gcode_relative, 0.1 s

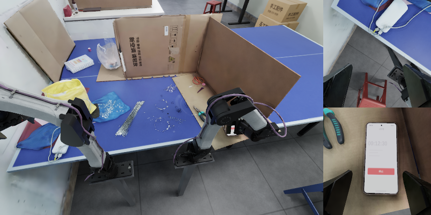R 122 -478 73, 87 -6 -49, -7 -100 1, 87. L 97 476 330, 45 31 -84, 57 -82 1, 87. Camera -306 14 793, 66 -12 -75, -18 -98 0

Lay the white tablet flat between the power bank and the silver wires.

T1 G91 G1 X8.4 Y-3.5 Z-4.1 A-0.1 B0.2 C-0.1 S87.0
